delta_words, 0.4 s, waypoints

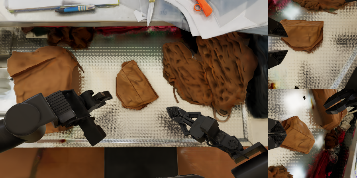R 139 818 67, -68 53 51, 59 0 80, 0. L -106 804 110, 36 90 24, -74 43 -52, 29. Camera 962, 0 98 18, 100 0 0

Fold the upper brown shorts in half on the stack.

R up 1 tipaway 0 L left 14 up 63 near 6 tipaway 2 tipright 2 open 1
